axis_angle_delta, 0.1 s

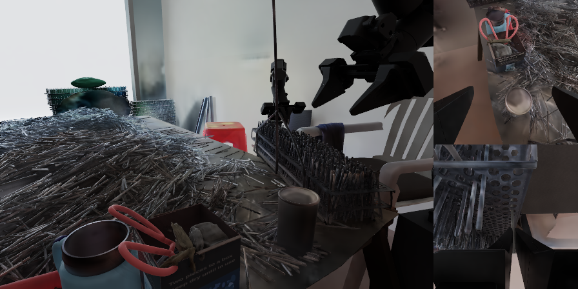R 96 -151 136, 7 68 -73, -99 11 0, 1. L 351 446 283, 75 2 -66, 2 -100 0, 86. Camera 641 804 332, -24 -93 -27, -97 25 0

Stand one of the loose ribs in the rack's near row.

right position: 0.0 0.0 -1.0; rotation: 0.70 0.44 0.57 0.4; gripper: 0.0
left position: 0.0 0.0 0.0; rotation: -0.03 -0.50 0.87 0.1
